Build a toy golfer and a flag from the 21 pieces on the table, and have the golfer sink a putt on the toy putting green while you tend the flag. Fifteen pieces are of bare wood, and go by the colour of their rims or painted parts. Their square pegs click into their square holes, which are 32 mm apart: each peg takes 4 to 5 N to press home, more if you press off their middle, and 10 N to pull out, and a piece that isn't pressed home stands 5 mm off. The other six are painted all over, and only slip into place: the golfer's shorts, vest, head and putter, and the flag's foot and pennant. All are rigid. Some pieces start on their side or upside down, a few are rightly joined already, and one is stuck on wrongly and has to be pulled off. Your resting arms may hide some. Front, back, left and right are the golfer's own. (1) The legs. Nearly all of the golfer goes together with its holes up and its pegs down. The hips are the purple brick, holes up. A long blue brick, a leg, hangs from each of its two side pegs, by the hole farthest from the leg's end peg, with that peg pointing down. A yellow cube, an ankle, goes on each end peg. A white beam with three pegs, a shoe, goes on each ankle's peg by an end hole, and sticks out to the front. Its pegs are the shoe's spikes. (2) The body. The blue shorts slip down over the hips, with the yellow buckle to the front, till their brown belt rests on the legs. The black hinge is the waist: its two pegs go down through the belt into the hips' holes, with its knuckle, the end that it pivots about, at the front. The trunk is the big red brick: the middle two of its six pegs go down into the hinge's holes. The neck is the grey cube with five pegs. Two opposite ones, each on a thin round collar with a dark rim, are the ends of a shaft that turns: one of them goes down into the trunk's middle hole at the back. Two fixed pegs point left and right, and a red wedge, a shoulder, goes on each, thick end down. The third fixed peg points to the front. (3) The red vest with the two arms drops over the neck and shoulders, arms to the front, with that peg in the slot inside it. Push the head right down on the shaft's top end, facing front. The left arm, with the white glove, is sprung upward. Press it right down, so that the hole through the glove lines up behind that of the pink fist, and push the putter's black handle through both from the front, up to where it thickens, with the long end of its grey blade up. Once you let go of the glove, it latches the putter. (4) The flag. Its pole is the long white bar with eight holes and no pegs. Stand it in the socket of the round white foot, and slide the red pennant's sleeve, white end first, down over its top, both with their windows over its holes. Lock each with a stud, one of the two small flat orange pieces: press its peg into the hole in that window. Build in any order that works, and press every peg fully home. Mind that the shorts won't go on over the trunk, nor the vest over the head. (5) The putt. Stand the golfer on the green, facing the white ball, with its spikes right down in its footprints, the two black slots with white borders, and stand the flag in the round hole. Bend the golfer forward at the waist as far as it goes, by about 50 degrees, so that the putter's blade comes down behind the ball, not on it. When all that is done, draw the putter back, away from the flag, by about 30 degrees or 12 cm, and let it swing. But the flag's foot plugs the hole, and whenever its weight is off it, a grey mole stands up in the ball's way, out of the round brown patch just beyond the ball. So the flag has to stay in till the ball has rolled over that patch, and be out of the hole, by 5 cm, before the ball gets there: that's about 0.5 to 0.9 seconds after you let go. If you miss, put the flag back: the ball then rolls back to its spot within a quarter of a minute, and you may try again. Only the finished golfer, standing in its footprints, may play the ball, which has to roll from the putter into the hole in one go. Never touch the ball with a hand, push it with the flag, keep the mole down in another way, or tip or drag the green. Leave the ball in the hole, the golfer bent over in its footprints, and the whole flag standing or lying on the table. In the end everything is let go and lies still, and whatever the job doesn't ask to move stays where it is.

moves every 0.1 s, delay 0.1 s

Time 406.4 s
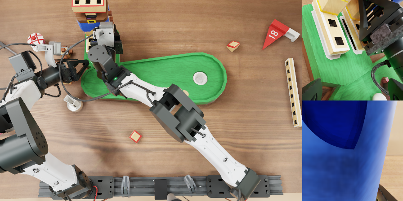C573 R461697380496511599600502504043 L440702349567541562570437466072

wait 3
R501501502500501500490
R503502502
R504502503
R505502504499502499490
R505502503
R506502504
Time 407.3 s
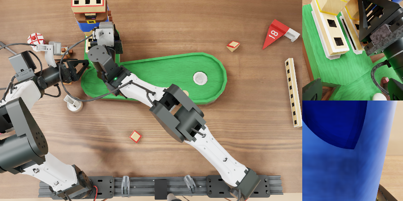C573 R461697380495512599600502504043 L440702349567541562570437466072

R506502504
R505502504
R504502503
R502502502500501500490
R502502502
R502502502
R502502502
R502502502
R502502502
R502502502
R502502502
R502502502
R502502502
R501501501
hold
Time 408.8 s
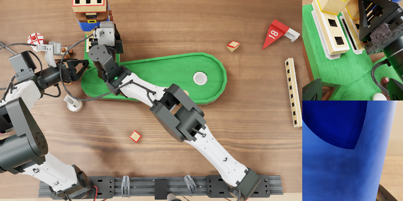C573 R461697380496512599600502504043 L440702349567541562570437466072

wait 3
R500494500
R500488500
R500481500
R500472500
R500464500
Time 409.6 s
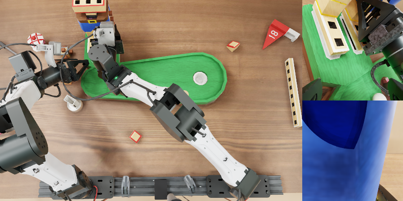C573 R462699380497514599600500503043 L440702349567541562570437466072

R500457500502500502490
R500460500503500503490
R500464499503500503490
R500467499504500504490
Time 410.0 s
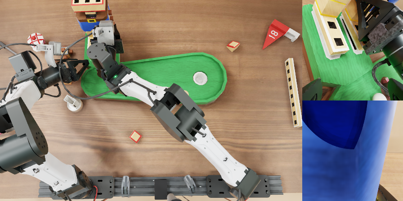C573 R462699381497516599600499503043 L440702349567541562570437466072

R500470499504500504490
R500473499504500504490
R500474499504500504490
R500474499504500503490
R501475499503500503490
